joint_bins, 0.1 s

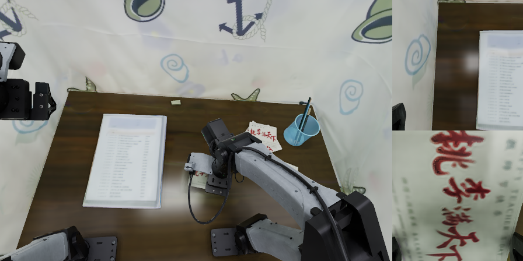R joints 22 76 40 -52 1 -54, 186 -159 42, 5 -1 -100, 97 -25 5, 89. L joints 13 76 97 -84 5 12, 269 276 309, 46 1 -89, 0 -100 -2, 98. Camera -3 -5 706, 47 -14 -87, -7 -99 12

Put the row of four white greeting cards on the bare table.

130 130 128 129 128 127 213 128 128 128 128 128 128 255
